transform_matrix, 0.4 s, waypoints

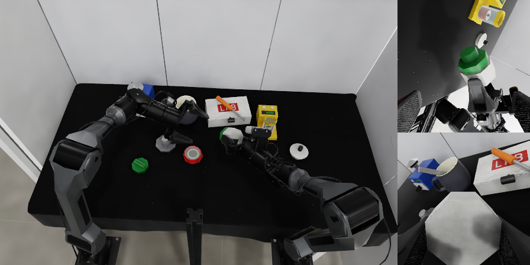R 321 -117 137, 77 53 -36, 32 -81 -50, 62. L 331 3 179, -3 -85 -53, 36 -50 78, 99. Camera -243 -19 961, 58 1 -81, 2 -100 0
right matrix: 0.556 0.320 0.767 0.321 -0.265 -0.806 0.529 -0.117 0.787 -0.498 -0.363 0.137; gripper: 0.062
left matrix: 0.931 0.364 -0.028 0.331 0.171 -0.504 -0.846 0.003 -0.323 0.783 -0.532 0.179; gripper: 0.099

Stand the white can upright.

right matrix: 0.453 0.423 0.785 0.309 -0.361 -0.718 0.595 -0.115 0.815 -0.553 -0.173 0.172; gripper: 0.052
left matrix: 0.885 0.462 -0.052 0.314 0.147 -0.382 -0.912 -0.033 -0.442 0.800 -0.406 0.195; gripper: 0.100
